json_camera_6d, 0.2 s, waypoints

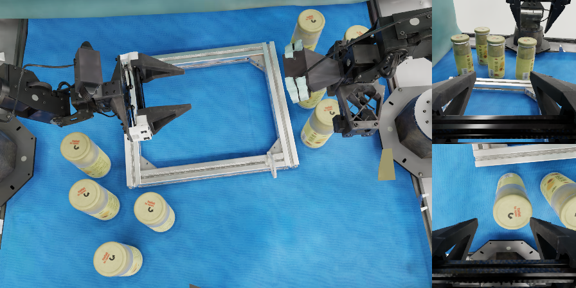R 207 -61 656, -5 33 94, -6 -94 33, 63. L -64 -95 652, 98 -17 8, 19 92 -34, 63. Camera 784, -1 -32 -95
{"right": {"position": [0.207, -0.061, 0.656], "rotation": [-0.997, 0.038, -0.065, -0.057, -0.942, 0.332], "gripper": 0.063}, "left": {"position": [-0.064, -0.095, 0.652], "rotation": [0.013, -0.346, -0.938, 0.188, 0.922, -0.337], "gripper": 0.063}}

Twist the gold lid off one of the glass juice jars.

{"right": {"position": [0.207, -0.068, 0.653], "rotation": [-1.000, 0.026, -0.015, -0.029, -0.943, 0.330], "gripper": 0.063}, "left": {"position": [-0.064, -0.093, 0.644], "rotation": [-0.011, -0.328, -0.945, 0.172, 0.930, -0.325], "gripper": 0.063}}
